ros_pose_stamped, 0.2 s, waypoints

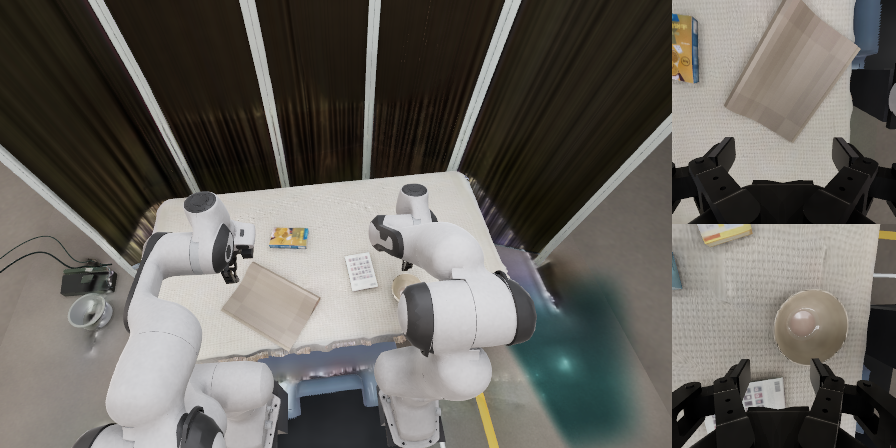R 388 -278 160, -15 -1 -99, -99 -4 15, 54. L 334 243 309, 2 1 -100, -100 1 -2, 85. Camera -156 -42 1256, 54 -1 -84, -7 -100 -3
right_pose: {position: {x: 0.3884, y: -0.2780, z: 0.1597}, orientation: {x: 0.720, y: -0.689, z: -0.052, w: 0.056}}
right_gripper: {position: 0.0537}
left_pose: {position: {x: 0.3342, y: 0.2433, z: 0.3087}, orientation: {x: -0.704, y: 0.710, z: -0.001, w: 0.011}}
left_gripper: {position: 0.0849}

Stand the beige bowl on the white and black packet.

right_pose: {position: {x: 0.4051, y: -0.2863, z: 0.1263}, orientation: {x: 0.720, y: -0.688, z: -0.062, w: 0.066}}
right_gripper: {position: 0.0455}
